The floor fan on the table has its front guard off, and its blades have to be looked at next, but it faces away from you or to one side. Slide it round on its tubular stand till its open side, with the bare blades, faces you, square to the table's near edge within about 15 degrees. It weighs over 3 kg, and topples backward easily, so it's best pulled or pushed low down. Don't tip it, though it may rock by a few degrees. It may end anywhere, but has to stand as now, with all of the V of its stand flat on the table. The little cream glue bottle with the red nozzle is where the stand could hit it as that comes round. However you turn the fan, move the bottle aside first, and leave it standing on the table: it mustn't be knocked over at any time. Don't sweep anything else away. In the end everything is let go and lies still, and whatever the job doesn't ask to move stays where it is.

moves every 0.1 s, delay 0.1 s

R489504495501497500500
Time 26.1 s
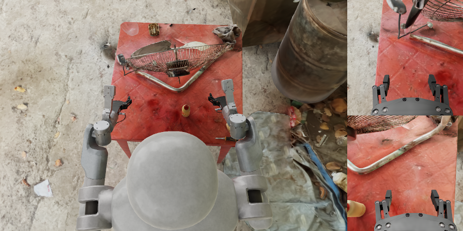C571 R546781371486560579598499518070e576771248 L432781367509558581599499490069e412772242

R478507490501494500500
R471512485500492500500
R469512485501491501500
R469513484501491501500e515492491
R469513484501491500500e515492494
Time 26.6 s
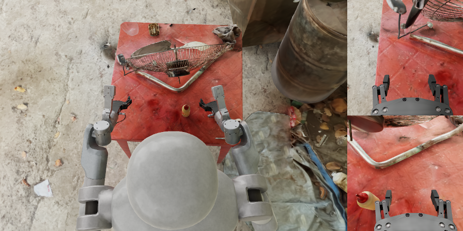C571 R532786365475557578595500531070e579769244 L432781367509558581599499490069e412772242

R469512484501491500500
R472511485501492500500
R482509490500494500500
R485508492500495500500
R486506493501496500500
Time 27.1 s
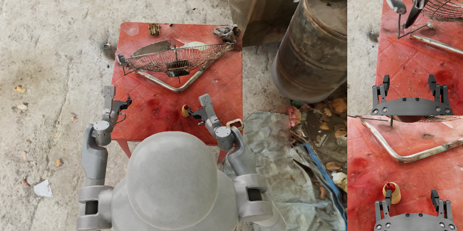C571 R520790359465555575590499543070e583767243 L432781367509558581599499490069e412772242

R486507492500496501500
R489506494500497500500
R492505495500498500500
R495503497
R496503498500498500500
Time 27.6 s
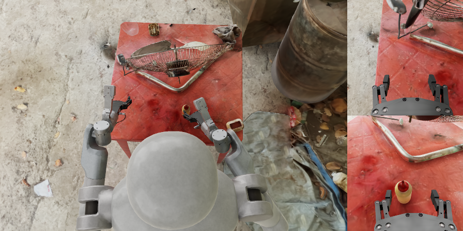C571 R514792356461555574588500547070e584767242 L432781367509558581599499490069e412772242

R495503497
R494503497500498500500
R493503497
R495502498
R498501500
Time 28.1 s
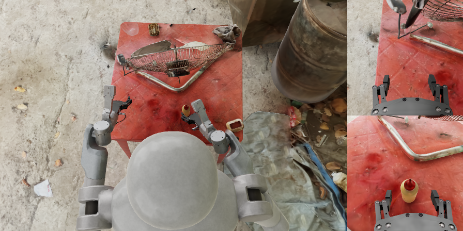C571 R512793355458555572587500550070e584767243 L432781367509558581599499490069e412772242

hold
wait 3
R497510506
R494520511
R495516507
R496513506
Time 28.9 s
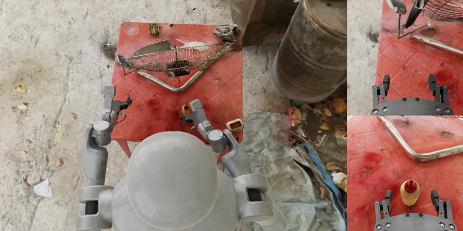C571 R510799358459555573587500549070e582768244 L432781367509558581599499490069e412772242

R496514507
R496515506
R497511505
R498509504
R498505502
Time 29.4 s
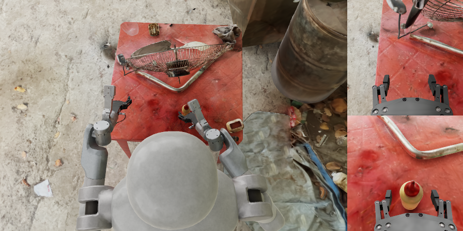C571 R509805360459555573587500549070e581769246 L432781367509558581599499490069e412772242

R498505501
R498505502
R499506503
R498506503
R498506502
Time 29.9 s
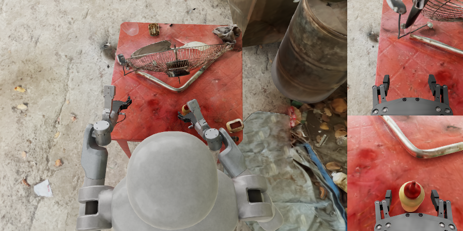C571 R508808362459555573587500549070e580769247 L432781367509558581599499490069e412772242

R499503501
hold
hold
hold
R500500500500499500460
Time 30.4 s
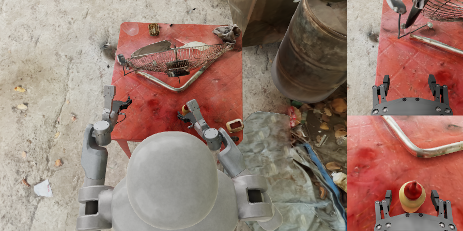C571 R508808362459555573587500549070e579769248 L432781367509558581599499490069e412772242

R500500500500499500460
R501500500500500500470
R500500500500500500488
R500500500500500500489
R500500500500500500489
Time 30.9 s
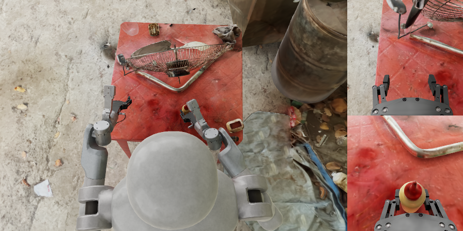C571 R508808362458555572587500550039e580769248 L432781367509558581599499490069e412772242

R500485500
R500470500
R500476502
R500491502
hold
hold
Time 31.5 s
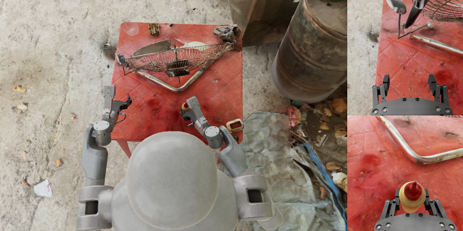C571 R508801362458555572587500550039e580769249 L432781367509558581599499490069e412772242

R509499507500502500490
R517499514500504500490
R525500521501506499490
R527500523500507500490
R524499521500506500490
R524499521500506500490
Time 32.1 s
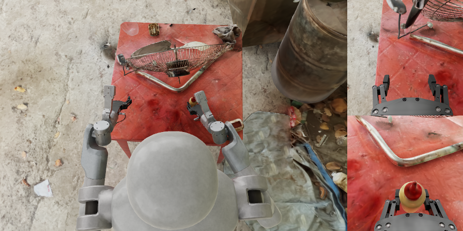C571 R519801371465555576591500542039e580769251 L432781367509558581599499490069e412772242

R526500522500507500490
R524500520500507500490
R523500521500506500490
R525499523500507500490
R524498521501506500490
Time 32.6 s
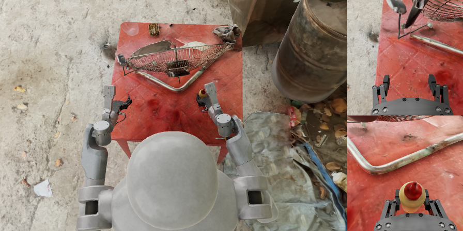C571 R532801382475555580595500530039e579770256 L432781367509558581599499490069e412772242

R523500520500506500490
R524502520500506500490
R521501519500506501490
R513501512500503501490
R509504509501502500490
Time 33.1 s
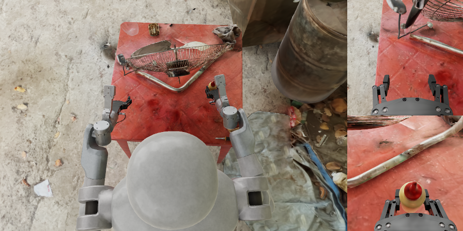C571 R542802390482555582598500522039e577770261 L432781367509558581599499490069e412772242

R508508508501502500490
R508509507500502500490
R506507506
R505505505500502500490
R503502503
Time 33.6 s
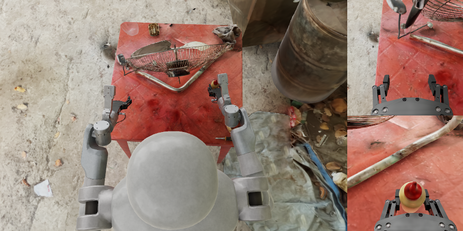C571 R546806393485555582598500518039e577770263 L432781367509558581599499490069e412772242

R501503502
R502505503
R502507503
R501506503
R500504501
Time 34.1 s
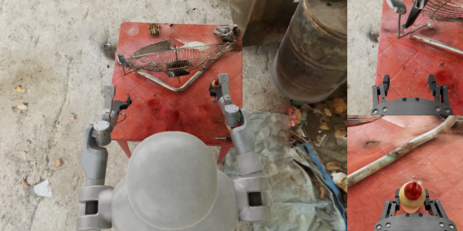C571 R547808395485555582598500517039e577770263 L432781367509558581599499490069e412772242

hold
hold
hold
R499500500500500500531
R499500500500500500531
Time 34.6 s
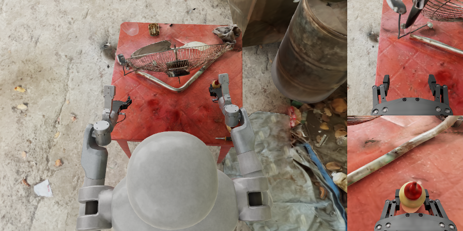C571 R547808395485555582598500518046e577770263 L432781367509558581599499490069e412772242

R500500500500500500522
R500500500500500500506
hold
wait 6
R502497488 L500505507503502500500
R504493477501498500500 L501510514506503501500
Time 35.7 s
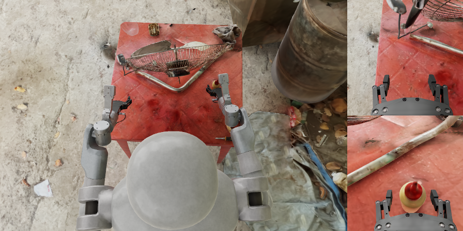C571 R546807394485554583598500518068e578770260 L432780369510555583599499489069e411771242

R505494467502497501500 L500517516506503502495
R505494464502497501500 L502517517507504501495
R504496462501497501500 L500517517507504501500
R495496464502495501500 L500517518507504501500
R486499466502494502500 L500516520508504501500
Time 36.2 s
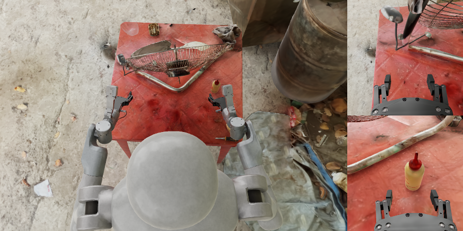C571 R547803377478550584597501524068e583767246 L432788378515543589598502482065e407770243

R483500467502494502500 L500516520508504501500
R479501471503493502500 L500516521508504501493
R474502474503493503500 L501516521508504501493
R471503475503493503500 L501515521508504501500
R470503476503492503495 L502514520507504500500
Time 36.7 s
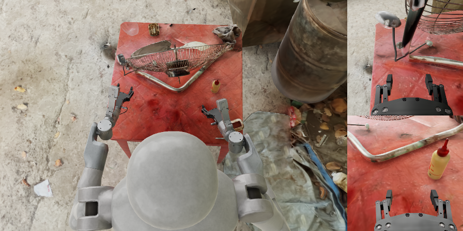C571 R535802364466542584593504536068e586763235 L433796389522529593597507475059e406770249

R470504478502492503495 L501513520507503500500
R473504480502494502500 L501512518507503501500
R482503486501496502500 L501509512504502500500
R485502489501496502500 L501506510503501500494
R485501490501496502500 L502505510504501500494
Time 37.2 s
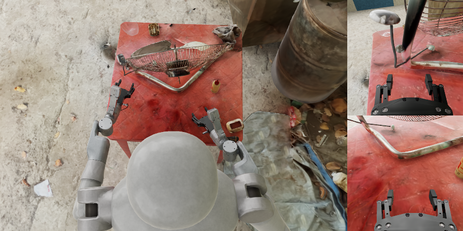C571 R523802356456537582589506546064e586762231 L433801396526519595595511472056e409770256

R487504489500497501500 L502506509504502500500
R490503491501498501500 L501505508503502500500
R491502493 L500503507
R495503495499499500500 L501501504
R495502496500498501500 L502501503502501500500
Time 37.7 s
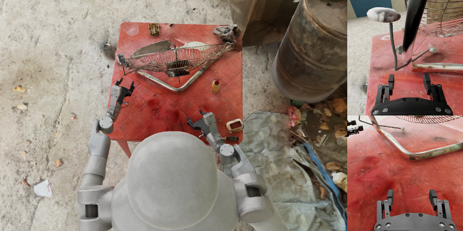C571 R518803352452535581587507549064e586762230 L433803399527515595595512471053e411770261

R494501495 L502502504
R495503495 L501503505502500500500
R494502495500498500500 L501502505
R495501495 L502503504501501500500
R498501497 L502500503
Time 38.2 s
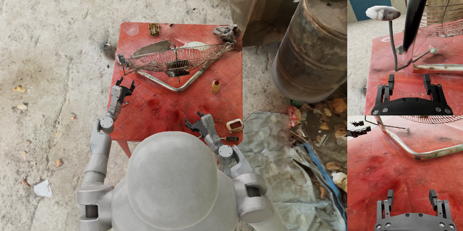C571 R515803351450534579586507551064e586762230 L433804401528512595595513470053e412770263

R499501498 L501500501
hold
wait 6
L503501509
L506503518500501500500
L509502526501502500500
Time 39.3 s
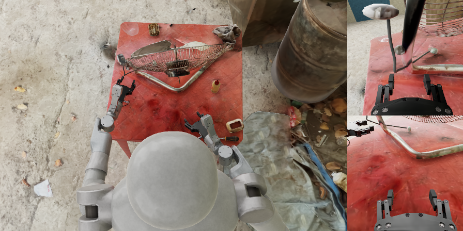C571 R515803350449534579585507552064e586762230 L435806405530512595594513469053e414769268

L508502528501502500500
L508501526
L505499516
L504500513500501500500
L503502512
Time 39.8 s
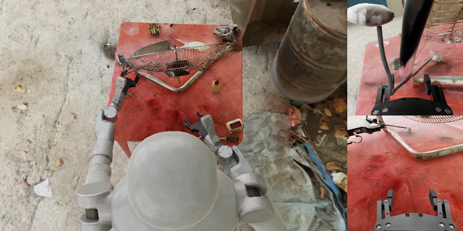C571 R515803350449534579585507552064e586762230 L438808414532511594593513467053e419766281

L503500513
L504500510500501500500
L503500509
L501499506
L501499505
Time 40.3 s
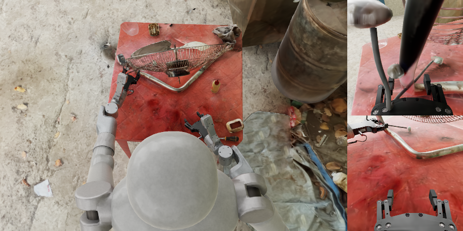C571 R515803350449534579585507552064e586762230 L440808419533511594593513466053e422762288

L501501505
L502501507
L502500506500501500500
L502499504
L500499502
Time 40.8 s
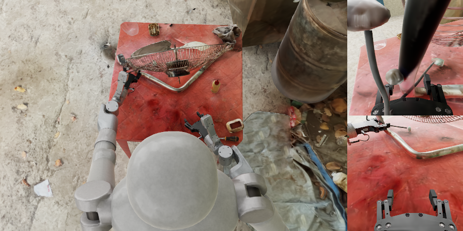C571 R515803350449534579585507552064e586762230 L440808422534512593593513465053e423760292

hold
hold
hold
L499500500500500500460
L499500500500500500460
L499500500500500500472
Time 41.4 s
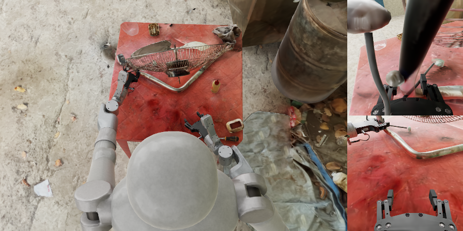C571 R515803350449534579585507552064e586762230 L440808422533512594593513465024e423760292

L501500500500500500489
L501500500500500500489
L501500500500500500489
L499500494
L497500489501499501490
L493500482
L491500478501499502490
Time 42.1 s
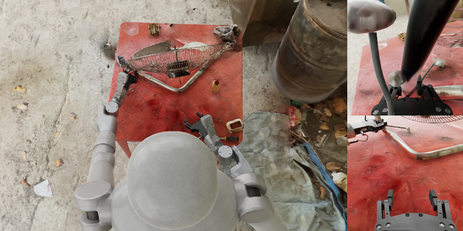C571 R515803350449534579585507552064e586762230 L439808418533511594593514466024e421763286

L489500471501498503490
L488500466501497504490
L490501473501497503490
L492501472500497503490
L492501467499497504490
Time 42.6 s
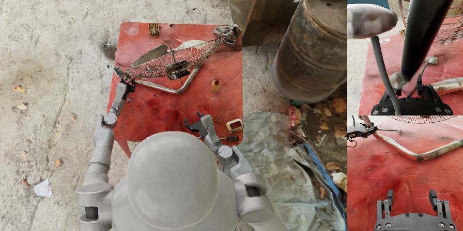C571 R515803350449534579585507552064e586762230 L436807404528512595593519470025e414769268

L493502472499498503490
L495502471498498503490
L496502466498497504490
L496502472499498503490
L498502472498498503490
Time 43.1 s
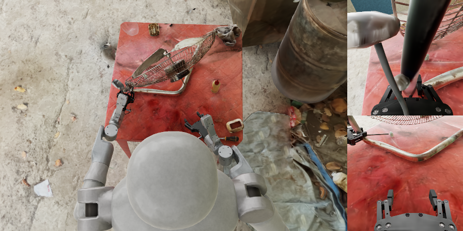C571 R515803350449534579585507552064e586762230 L436807390525515596593523472024e409771252

L500502466497497504490
L500503472498498503490
L502503472498498503490
L505503467497497504490
L505503472497498503490
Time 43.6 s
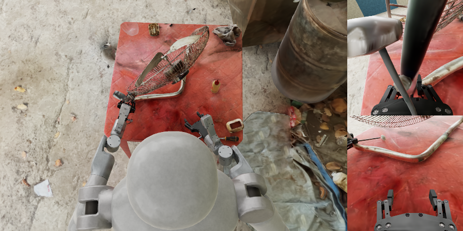C571 R515803350449534579585507552064e586762230 L438807375519520596593528476024e407769239

L507503472497498502490
L510502468497498503490
L509503473497499502490
L512503474497499502490
L516503469496498503490
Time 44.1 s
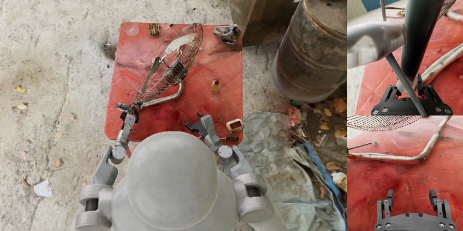C571 R515803350449534579585507552064e586762230 L442807362515525596593530478025e408767228

L514503474497498502490
L516503476497499501490
L518503476496498501490
L518503476496499501490
L512503484
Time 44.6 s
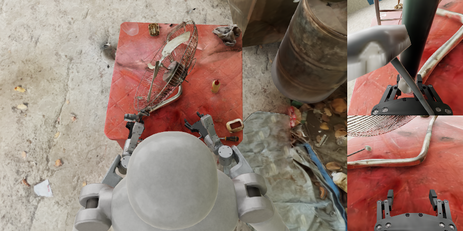C571 R515803350449534579585507552064e586762230 L450807351510530595592532480025e410765220

L510503488498500500490
L510503488
L510503488498499500490
L509503490
L508502491498500500490
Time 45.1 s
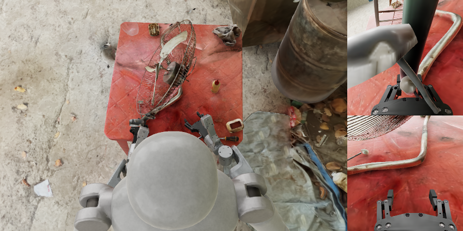C571 R515803350449534579585507552064e586762230 L454807347509531595593532481025e412765217

L505502493
L505502494
L505502494499499501490
L506503493
L506502494
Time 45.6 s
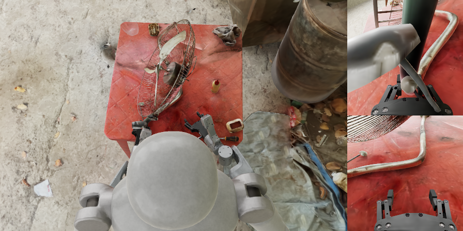C571 R515803350449534579585507552064e586762230 L456807344508532594593533481025e413764215

L504502496
L502502497
L502502497
L502502497
L501502498
L501502498
L501502498
L501502498
L500502499
L500502499
L500502499
L500502499499500500528
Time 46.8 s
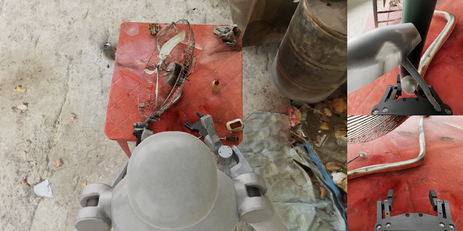C571 R515803350449534579585507552064e586762230 L457807343508532594593533481025e414764215

L500502499499500500528
L499499501500500500520
L498498502
L498498502
L498498502
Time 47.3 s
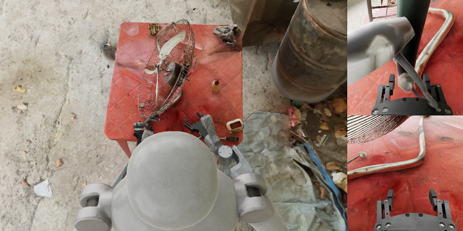C571 R515803350449534579585507552064e586762230 L457808343508534594592532480051e413764215

L499498501
hold
hold
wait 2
R489501495501498502500 L499499489500502500500
R477501490502495503500 L498498478500503500500
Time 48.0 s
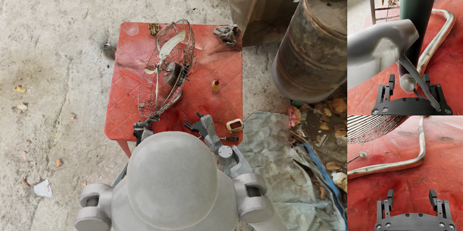C571 R514803350449533579585507552064e585762230 L457807342509533594592533480051e412763214

R469503486502493504494 L495498469499505499509
R467501487503493504494 L492496467499505498509
R466501487503493504500 L490495467498505498506
R480500493502496503500 L494499479498503499500
R480501492502496503500 L489496483498503497505
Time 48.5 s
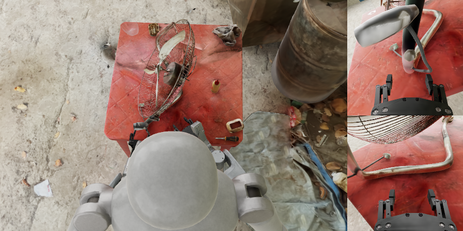C571 R499804343438527574578510562059e583764230 L454805329517533593592530473060e402752206

R471501489503494504500 L482489482499504494505
R465501486502493504500 L477488478498504494500
R480500493501496502500 L487495485498503497500
R480499493501496503495 L490497489498502498500
R472500490502494504495 L487493489498502496500
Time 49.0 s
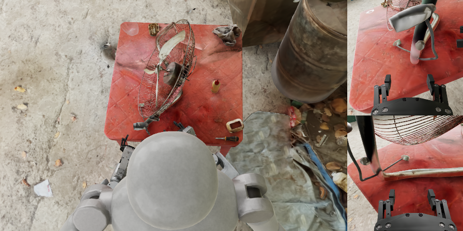C571 R486804337430521568571512569057e579766232 L446800322525533591592520467065e392739203

R469501488502493504500 L486493488498503496500
R480500493502496503500 L491497491499502497500
R483499494502497503500 L493498493499501499505
R483500494501497502500 L494499494499501499505
R484500495501497502500 L496498495499501498500
